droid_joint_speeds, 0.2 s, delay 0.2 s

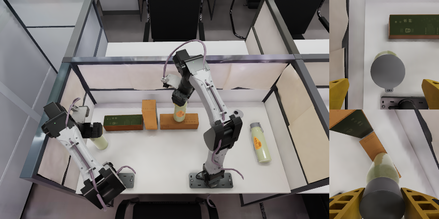R joints 22 101 114 -94 -5 -37, 304 -91 264, 12 14 -98, 86 -51 3, 45. L joints 40 57 64 -79 15 36, 170 319 215, 39 0 -92, 3 -100 1, 93. Camera -190 -33 992, 51 2 -86, 0 -100 -2

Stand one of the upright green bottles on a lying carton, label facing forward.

[0.00, -0.02, -0.08, 0.05, 0.00, 0.00, 1.00, -0.01, 0.01, -0.11, 0.11, 0.02, -0.01, 0.00]
